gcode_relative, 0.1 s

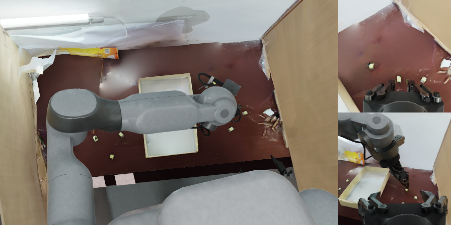R 125 -219 222, 85 13 -51, 14 -99 -2, 89. L 326 -225 42, 19 -30 -94, -72 -69 8, 25. Camera 123 16 1340, 16 -4 -99, -23 -97 0

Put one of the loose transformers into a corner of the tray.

T2 G91 G1 X-0.4 Y-0.6 Z-2.6 A0.0 B0.0 C0.0 S23.7
